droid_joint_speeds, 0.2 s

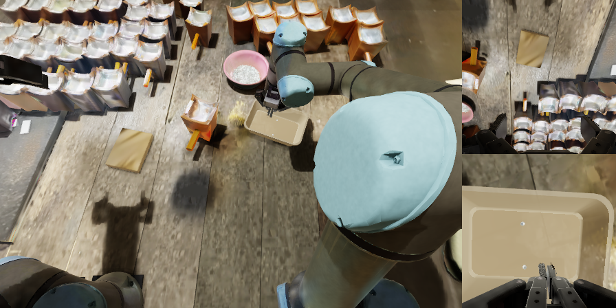R joints 92 -66 104 -128 -90 23, 573 -149 46, 0 1 -100, 35 94 0, 4. L joints 72 -126 112 -104 -82 -15, 377 362 420, 49 0 -87, 0 100 0, 88. Camera 80 2 755, 42 -1 -91, -1 -100 1

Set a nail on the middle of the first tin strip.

[0.58, -0.09, -0.65, 0.74, 0.00, 0.58, 1.00, 0.00, 0.00, 0.00, 0.00, 0.00, 0.00, 0.00]
